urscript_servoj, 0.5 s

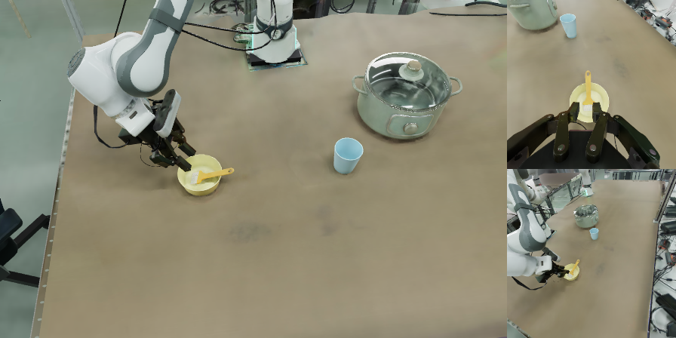R joints -28 31 -18 -104 40 109 -139, 487 -307 94, 13 52 -84, 96 -29 -3, 28. Camera 1159 -229 989, -57 8 -82, 14 99 0
servoj([-0.4825, 0.5438, -0.3226, -1.8088, 0.6895, 1.9111, -2.4201])
rq_move(144)

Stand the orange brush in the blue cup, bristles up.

servoj([-0.5129, 0.5877, -0.2968, -1.7691, 0.7180, 1.8783, -2.4852])
rq_move(146)
